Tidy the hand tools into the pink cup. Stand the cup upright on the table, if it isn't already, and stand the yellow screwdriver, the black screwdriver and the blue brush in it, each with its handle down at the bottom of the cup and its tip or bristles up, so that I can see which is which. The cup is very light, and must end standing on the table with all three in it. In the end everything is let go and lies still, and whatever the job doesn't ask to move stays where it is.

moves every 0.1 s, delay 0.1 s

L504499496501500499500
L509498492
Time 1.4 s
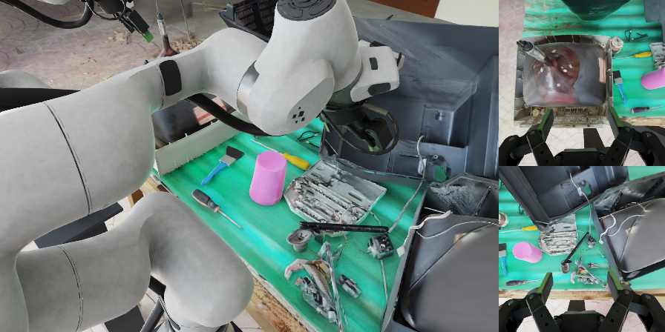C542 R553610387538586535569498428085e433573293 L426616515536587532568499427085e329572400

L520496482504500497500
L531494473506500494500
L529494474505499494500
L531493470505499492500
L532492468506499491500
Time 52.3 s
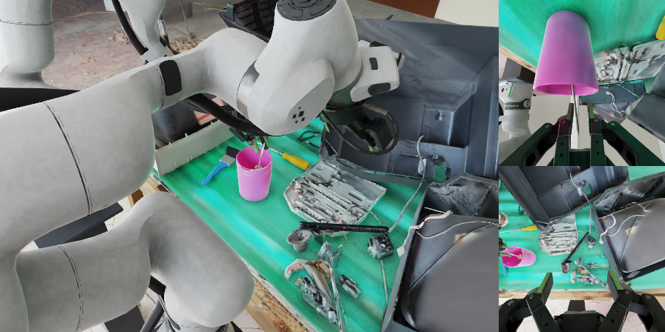C542 R553610387538586535569498428085e433573293 L512671457538563432588498548021e401555471

L489481516514517490518
L491484514515519489518
L492486514516520489516
L493486514516521489506
L493487514516521489500
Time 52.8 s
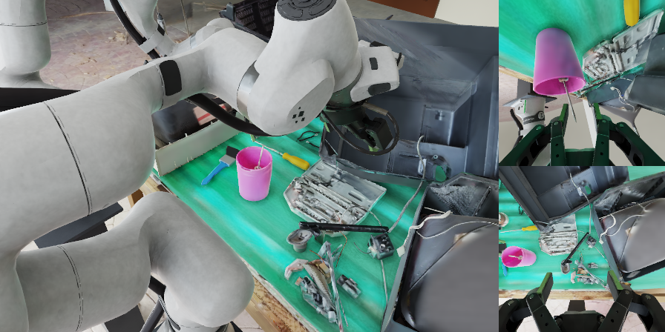C542 R553610387538586535569498428085e433573293 L513666462535570437594477526040e399552467

L494487514516521489500
L494487514516522489500
L494488514516522490500
L494488515516522490500
L494488514516522491500
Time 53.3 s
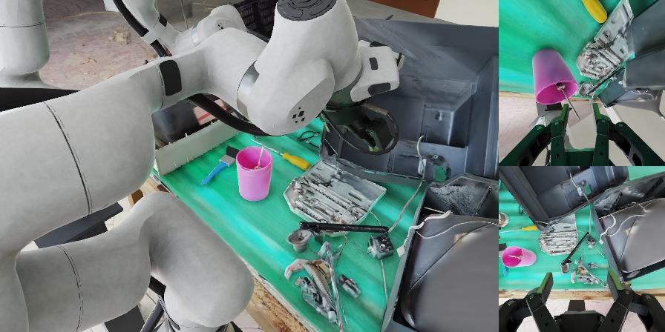C542 R553610387538586535569498428085e433573293 L514662467532576444591459496039e398552466

L494488514516523491500
L494488514516523491500
L495492514515523492500
L495495514515524493500
L496503515515524493500
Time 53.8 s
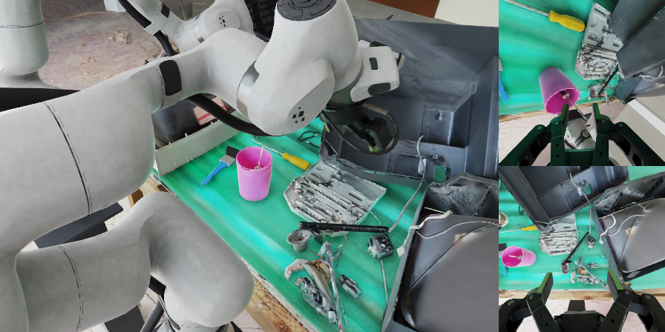C542 R553610387538586535569498428085e433573293 L515659472529582451579450464039e397551465

L497509516515524493500
L499517516514524494500
L502523517514524493500
L505526518513524494500
L506527518513524494500
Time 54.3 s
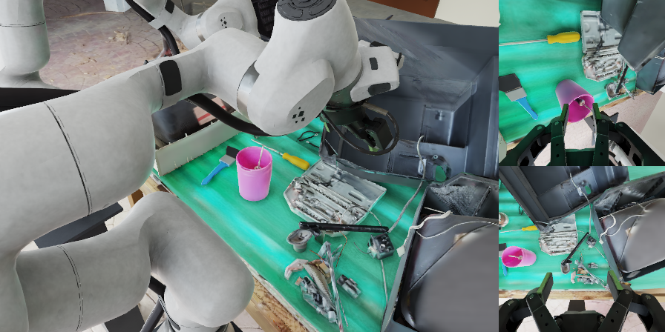C542 R553610387538586535569498428085e433573293 L515662477525587458561452437039e399552467

L506527519513524494500
L506527519513524494500
L506527520513525495500
L505526520513525495500
L506526520512525496500
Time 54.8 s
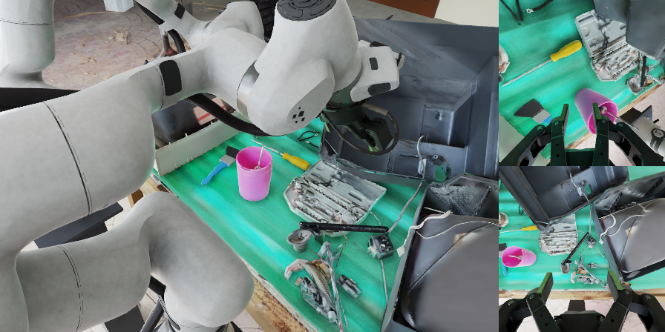C542 R553610387538586535569498428085e433573293 L517671483521591466533460415039e403556473

L506526521512525496500
L506527521512525497500
L506527521512525497500e517515511
L506527521512526498500e518515510
L505527521512526498500
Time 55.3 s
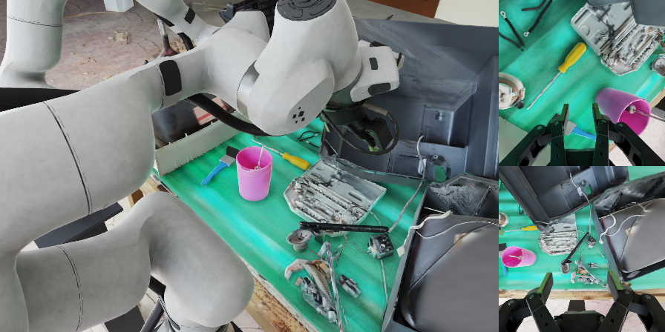C542 R553610387538586535569498428085e433573293 L519679489518595473502473404039e407561478

L505526521512526498500
L505527522512526499500
L505527522512526499500
L505527522512526500500
L504520517508518500500
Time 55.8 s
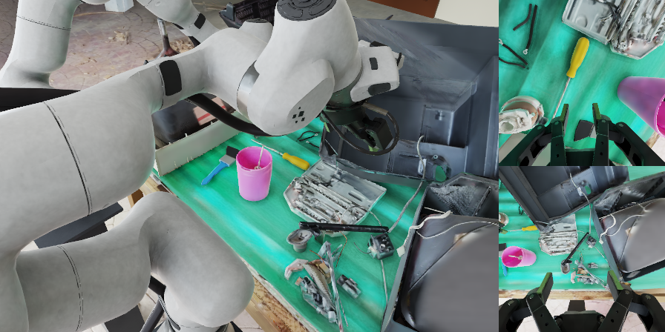C542 R553610387538586535569498428085e433573293 L521688494514597482469487406039e412566481

L503519517508517501500
L502517517508516501500
L502517517508516501500
L501513514506511501500
L501512513505510502500
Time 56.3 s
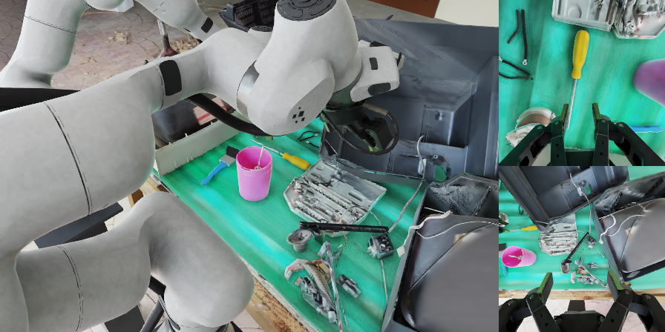C542 R553610387538586535569498428085e433573293 L523694498511599487448495415039e416570484

L500511513505509502500
L499512513506510502500
L499512513506510502500
L498512513505509502500
L499511512505508502500
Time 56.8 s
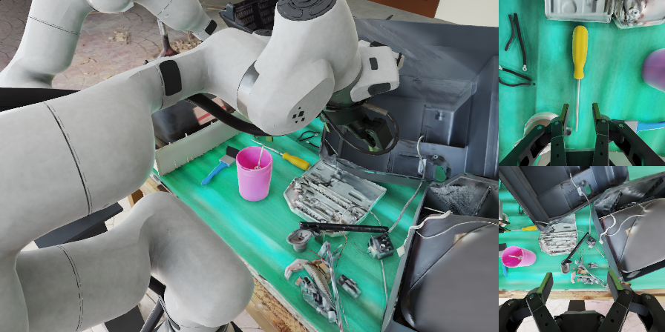C542 R553610387538586535569498428085e433573293 L524697500510599490439498421039e418572485

L498509511504506502500
L498507510503504502500
L497505509503502502500
L496504509503501502500
L496504508503501502500
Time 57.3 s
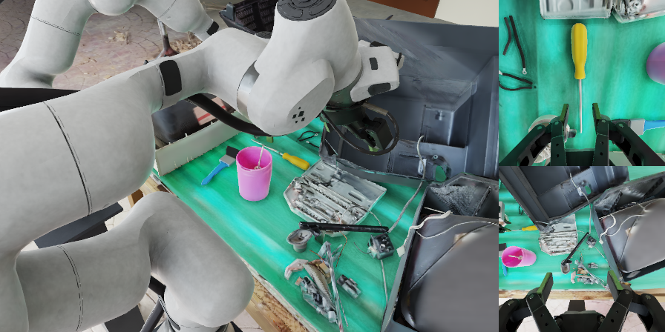C542 R553610387538586535569498428085e433573293 L524698501510599491435499424039e418574486

L496504508503501502500
L496503506502500502500
L497502504
L498501502
hold
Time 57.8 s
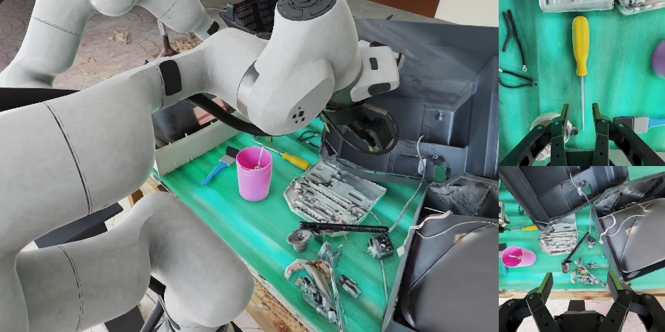C542 R553610387538586535569498428085e433573293 L524699503509599493434501425039e419574486

hold
hold
hold
hold
hold
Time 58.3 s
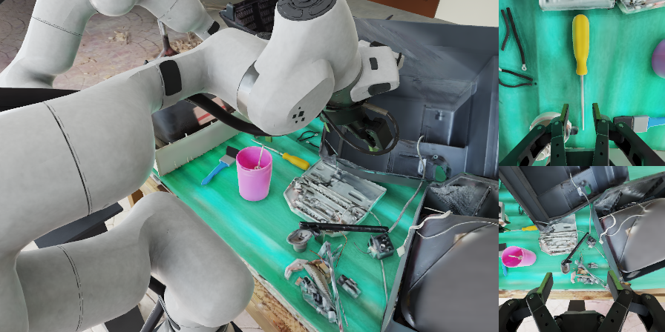C542 R553610387538586535569498428085e433573293 L523699503508599493435500424039e419574486

hold
L500506498
L500512497
L501525495
L502535494
L505536495
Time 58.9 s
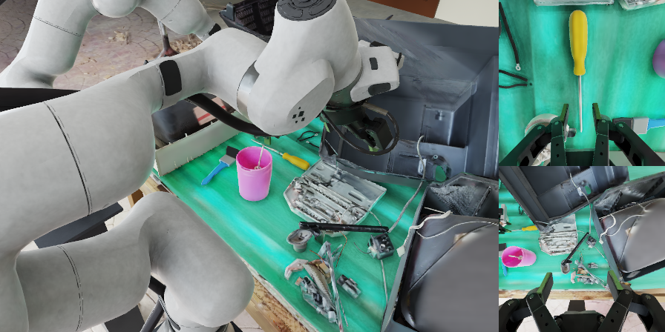C542 R553610387538586535569498428085e433573293 L522703502506600493435499424039e420576486

L507532497
L507523499
L507515501500500497500
L507507502500500497500
L507503502501500497500
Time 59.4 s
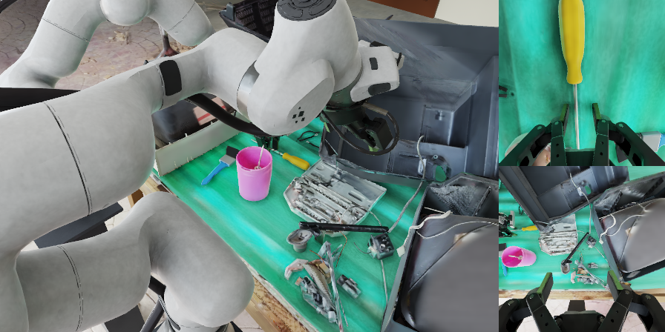C542 R553610387538586535569498428085e433573293 L522713501505600492435498424039e424581488

L506500502501500497460
L505500501501500497460
L505500500500500497463
L504501501500500497472
L503501500500500498482
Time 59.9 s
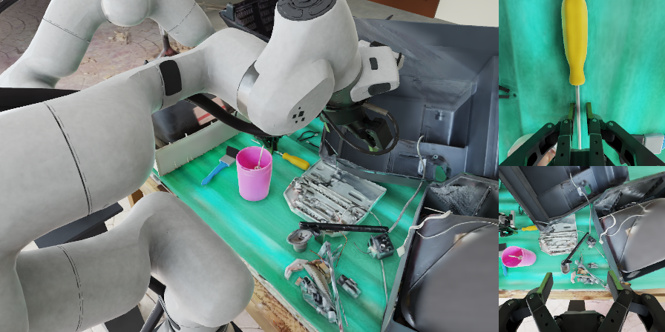C542 R553610387538586535569498428085e433573293 L523713501506600493435499424012e424581488

L501501500500500498492
L500501499500500499494
L499501499500501499494
L498501498500501500494
L498501498
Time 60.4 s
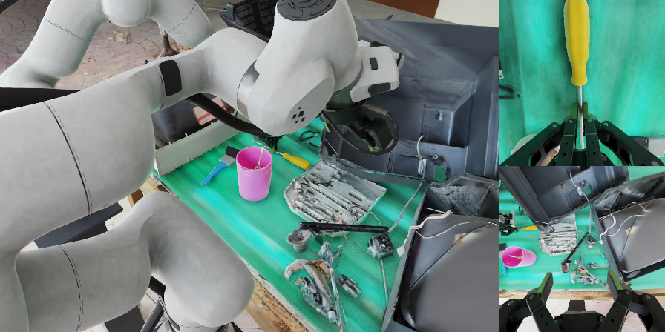C542 R553610387538586535569498428085e433573293 L524713501508599493435500424005e424581488

L498501498
L498501498
L498501498
L498498498
L498494498
L498484499502503499494
L498475499504505498494
L498462499509509496494
L497451501513513495494
L496445501517516494494
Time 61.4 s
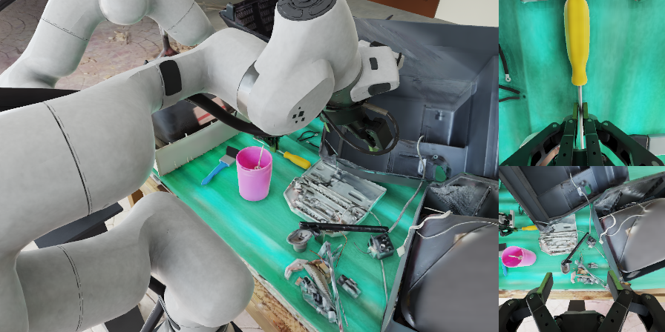C542 R553610387538586535569498428085e433573293 L526709501512599499430507429005e423578485

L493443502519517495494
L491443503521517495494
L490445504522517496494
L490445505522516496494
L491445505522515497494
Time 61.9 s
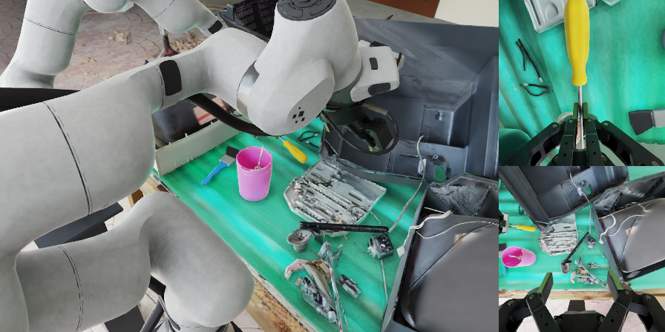C542 R553610387538586535569498428085e433573293 L526692501522596518417528452001e417566476

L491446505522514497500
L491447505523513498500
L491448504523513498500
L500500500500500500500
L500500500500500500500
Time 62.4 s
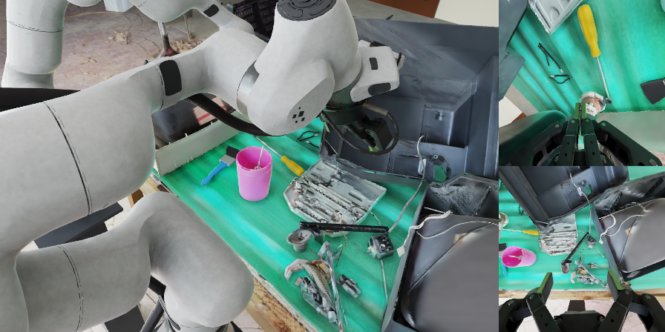C542 R553610387538586535569498428085e433573293 L526678501530589535411539476000e412559467

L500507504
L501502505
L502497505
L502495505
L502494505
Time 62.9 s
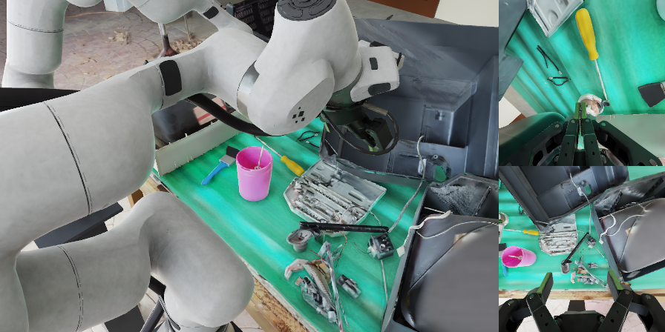C542 R553610387538586535569498428085e433573293 L526680500530589534411539475000e412559467

L502497505500500501540
L502499505498499501540
L501505504492497501538
L500511504487495502529
L501519504481493503520
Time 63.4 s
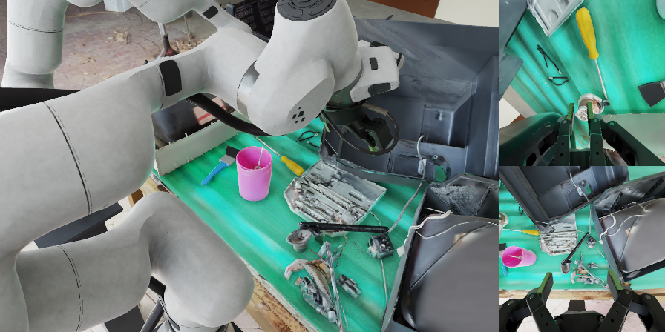C542 R553610387538586535569498428085e433573293 L525681501528591530411537472029e412560469

L502525503477492504511
L503529502475491505500
L503531501474491506500
L505522499480494504500
L506519498481494504500
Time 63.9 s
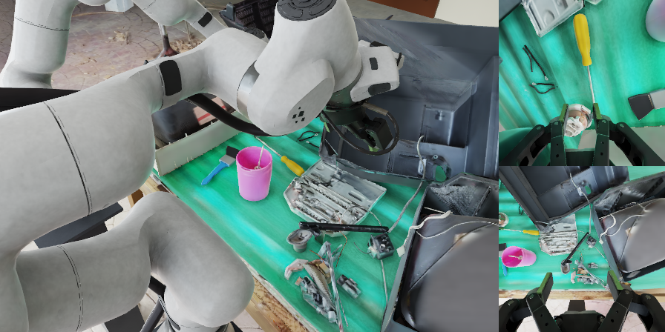C542 R553610387538586535569498428085e433573293 L524690503522597508414524455040e413565478

L506516496482494504500
L505514495482494505500
L506510496486496504500
L505508497487496503500
L505507496487496503500
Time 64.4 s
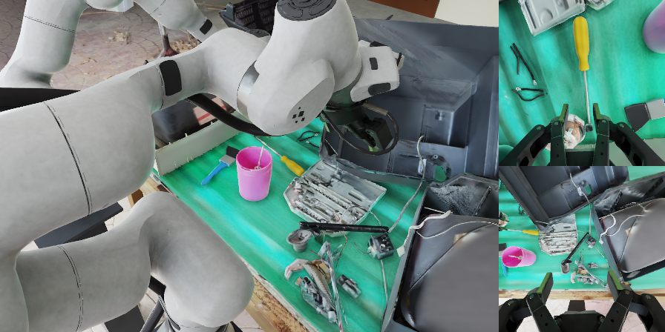C542 R553610387538586535569498428085e433573293 L524696503518598495416513448040e415570486

L504506496487496504500
L504506496487496503500
L504505496488497503500
L504504496489497503500
L503502496491498502500
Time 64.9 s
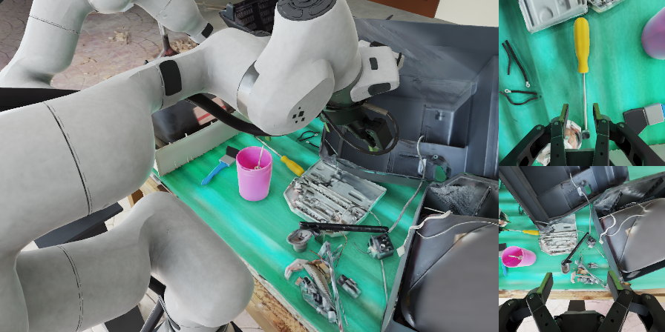C542 R553610387538586535569498428085e433573293 L524699503515598486418505444040e416574490

L504499496492498501500
L503497496493499501500
L502496496494499501500
L502495496495499501500
L502495495495499501500
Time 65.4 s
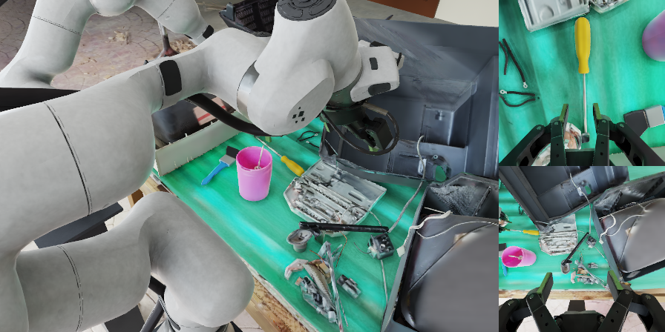C542 R553610387538586535569498428085e433573293 L524700503515597483418503443040e416576491

L502496497496500501500
L501498498
hold
hold
hold
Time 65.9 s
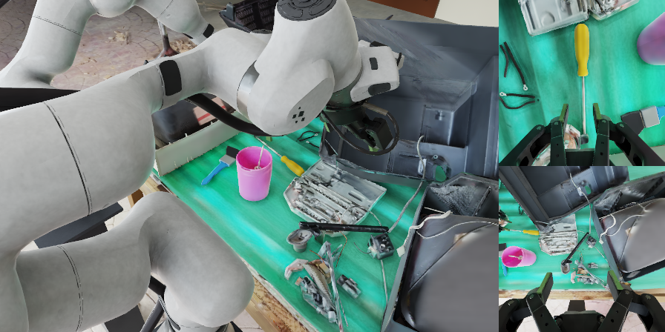C542 R553610387538586535569498428085e433573293 L525699502514597479418500443040e416577492

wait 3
L500504499
L500508498
L501519494500499499500
L502529491
L503535491
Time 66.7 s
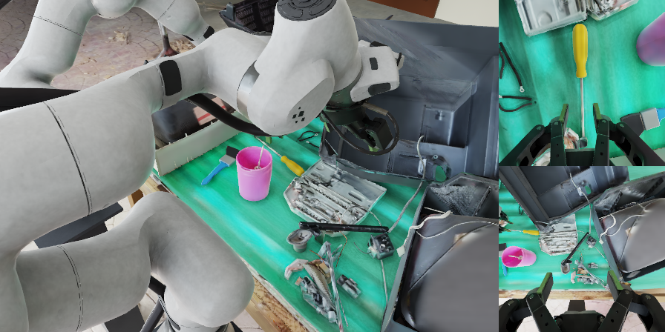C542 R553610387538586535569498428085e433573293 L525701501514597478418499443040e416578493

L503537492
L503532496
L503526500503499499500
L503518503504499499500
L504512506504499499500
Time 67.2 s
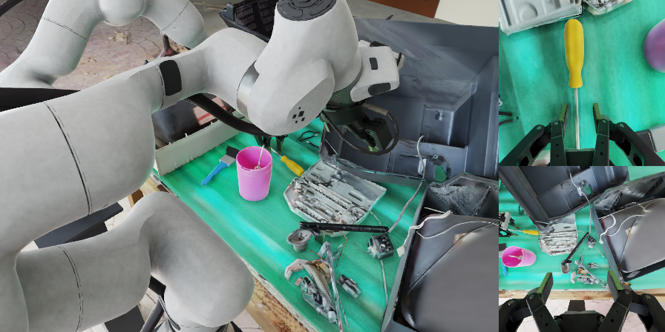C542 R553610387538586535569498428085e433573293 L524712497514596475418497442040e419584495

L504508506504500498500
L505506506505500498500
L504505506505500498460
L504504506504500499460
L503504505504500499462
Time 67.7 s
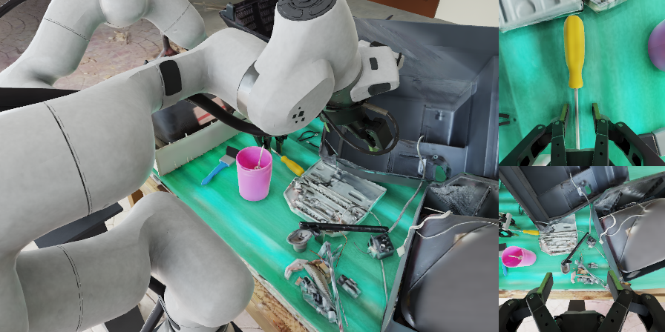C542 R553610387538586535569498428085e433573293 L525713497514596475418497442033e420585495

L503505505504500499472
L502505503504499499481
L500505501502499500491
L499505500502499501494
L499505500501499500494
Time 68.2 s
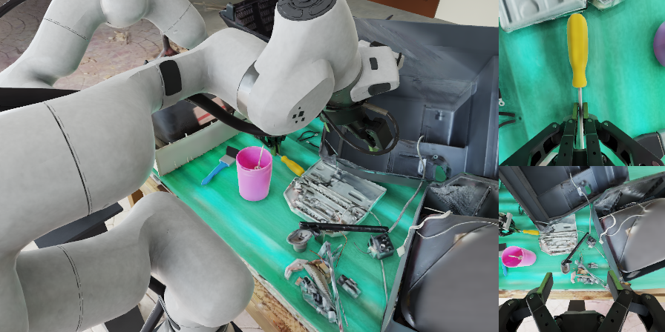C542 R553610387538586535569498428085e433573293 L526713498515596478418500443006e420585495

L499505500501499500494
L498505500
L498505500
L498505500
L498505500
L497504499
L495503498
L492498495
L488494493
L485483490501500499494
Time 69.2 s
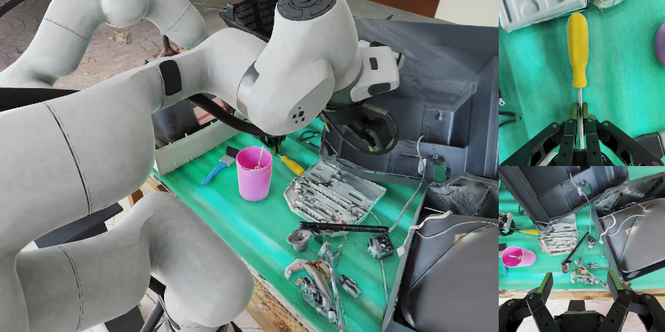C542 R553610387538586535569498428085e433573293 L526713498515597479418500443006e420584494

L482471488502502499494
L481456488506505497494
L483442490509508494494
L483434491513512492494
L481432492517515491494
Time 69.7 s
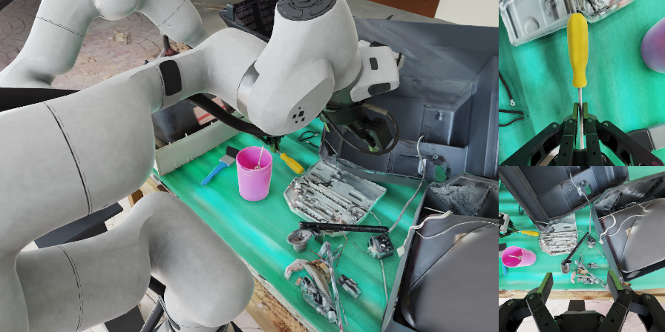C542 R553610387538586535569498428085e433573293 L525705495519597483416508447006e417577491

L479434492519517491494
L478436492520518491494
L478437493521518492494
L478438494522518492494
L478439495523518493494
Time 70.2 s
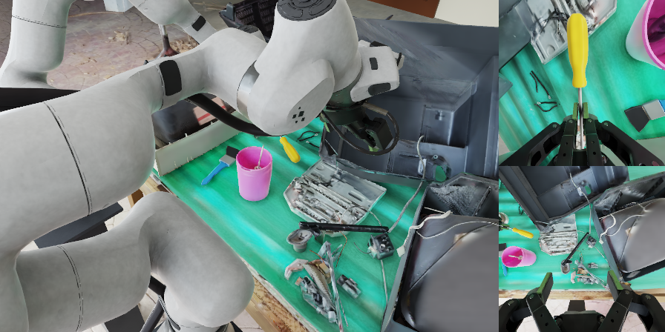C542 R553610387538586535569498428085e433573293 L525681492532595501410531471006e407561477

L478440496524517494494
L478441496525517495494
L478441497526516495494
L478445497526516496494
L479449497527515497494
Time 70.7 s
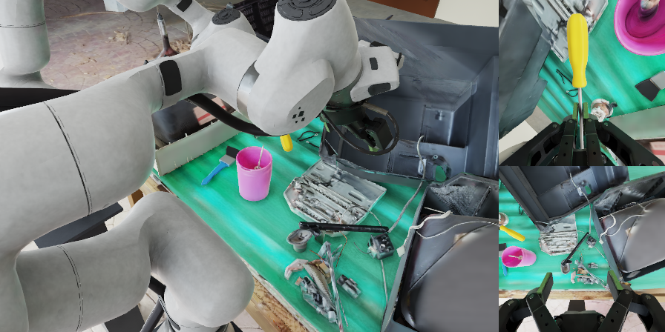C542 R553610387538586535569498428085e433573293 L524660489544588519411545501006e397551461

L479458497527515498494
L481466496527514498494
L482475494527513498494
L483482494526511499494
L484485494526510499494
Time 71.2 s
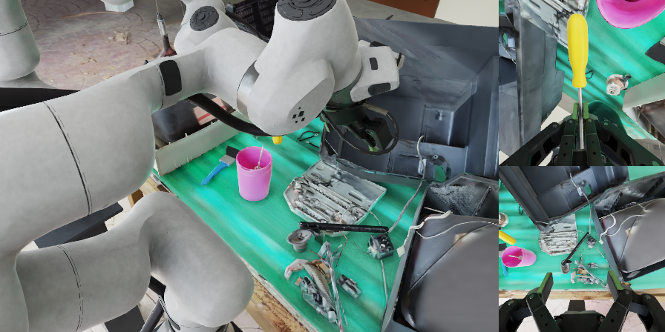C542 R553610387538586535569498428085e433573293 L522648486553577536416543534006e390547448

L485486495527510499494
L486485496528509500494
L486484498529507500494
L487483500530506500494
L487482500531505500494e485500465
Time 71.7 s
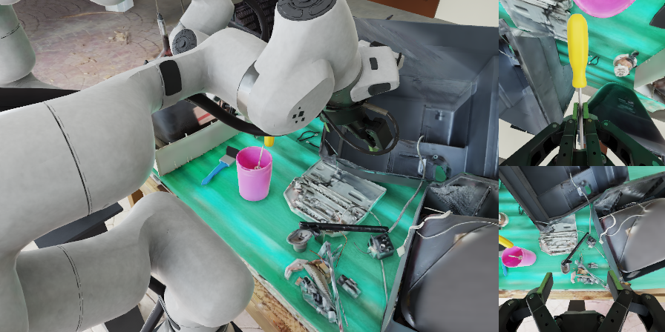C542 R553610387538586535569498428085e433573293 L520644481561563548424530558006e387546441

L488481500531505500494e485501466
L488481499531504500494
L489481498529503500494
L490482498528502500494
L490484500523501500494
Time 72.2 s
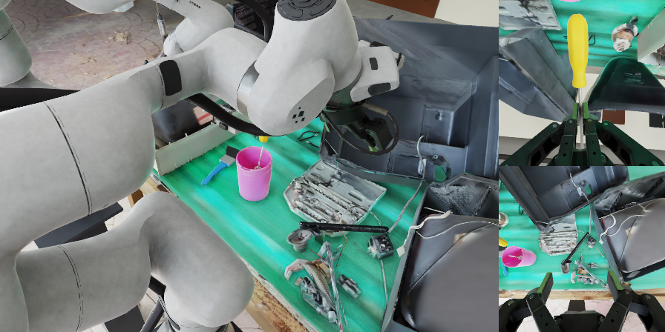C542 R553610387538586535569498428085e433573293 L518641478565548558430510570006e385546435

L491486502518500500494
L492489505513499500494
L493491506510498500494
L493493506508498500494
L494493506507498500494
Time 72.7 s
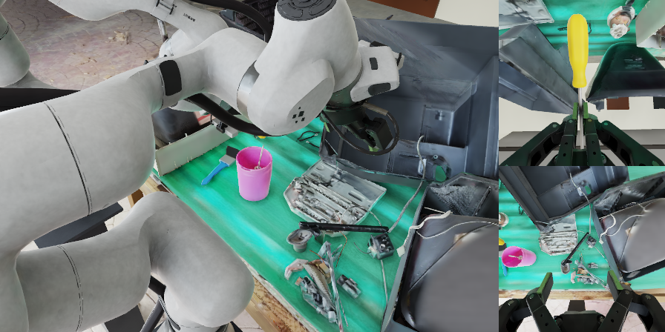C542 R553610387538586535569498428085e433573293 L518639477567540563431501573006e383546430

L494494506507498500494
L494494505506499500494
L495496504504499500494
L497497503
L499499503
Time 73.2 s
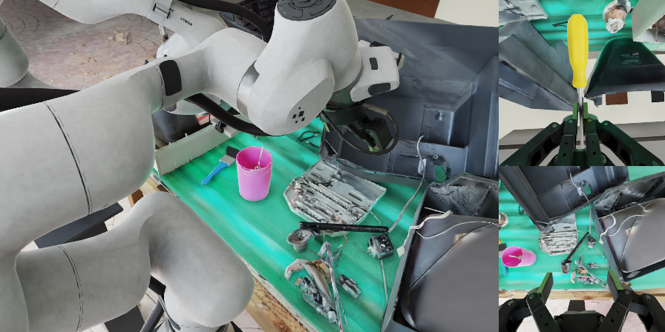C542 R553610387538586535569498428085e433573293 L516637478566536566430497572006e382547428

L500500502
L501502501
L501502500
L502502499
L502502498
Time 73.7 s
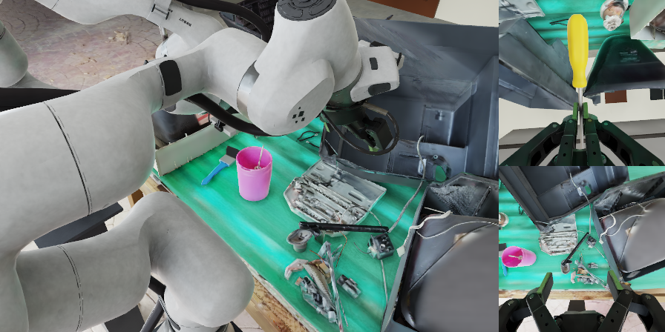C542 R553610387538586535569498428085e433573293 L516637479566536566430496571006e382547427

L502502499
L502502499
L502502499
L502502499
L502501499
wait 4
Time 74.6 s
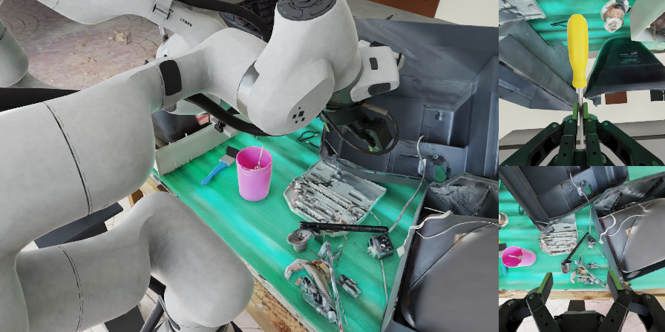C542 R553610387538586535569498428085e433573293 L516637478566536566430497572006e382547428

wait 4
L498501495500503501494
L496501490500505501494
L492501477498511501494
L487499466498517500494
L483501463499519498494
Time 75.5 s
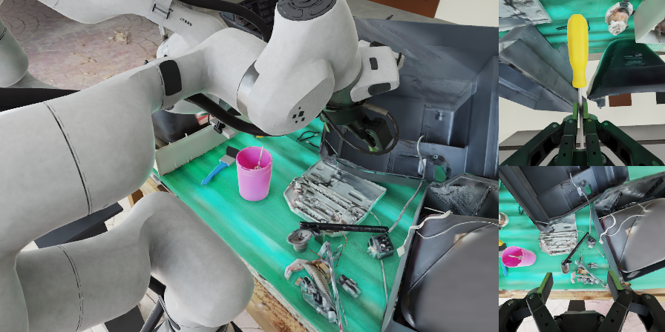C542 R553610387538586535569498428085e433573293 L517638474569539561435497576006e381547428

L478505463499518497494
L479517472499512497494
L482527481499508497494
L486537492499504498494
L491543498
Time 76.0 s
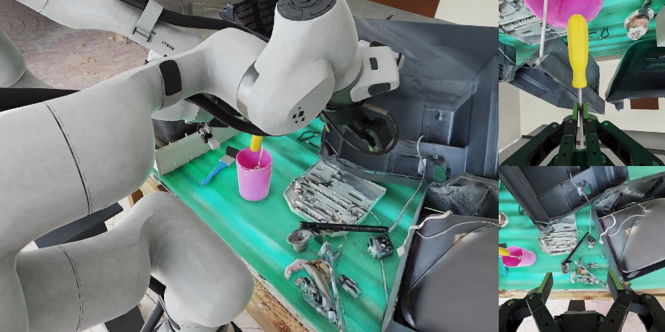C542 R553610387538586535569498428085e433573293 L513643463580539547450499587006e378547426

L495550499
L497553498
L499554498
L499554498497501499494
L500548498497501499494
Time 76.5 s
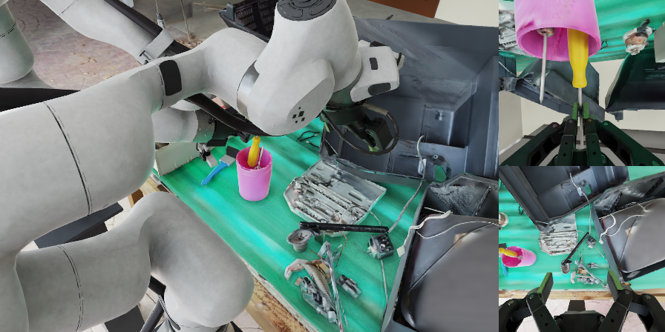C542 R553610387538586535569498428085e433573293 L511659463580537547450497587006e387546437

L500544498497501499494
L500535497
L500528497
L500520497
L500513498
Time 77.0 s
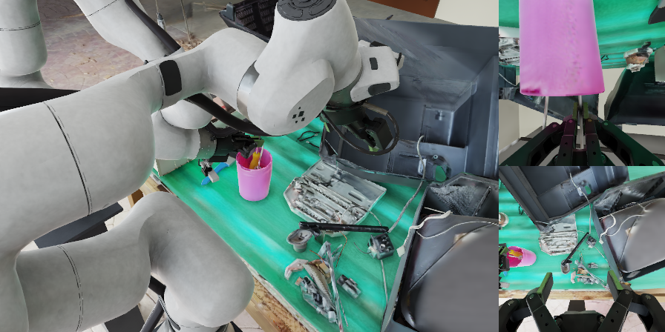C542 R553610387538586535569498428085e433573293 L511672463579539547449500586006e398549452

L500507499
L500503499501503499494
L501501499501503499516
L501500499501503498516
L500500500501502499516
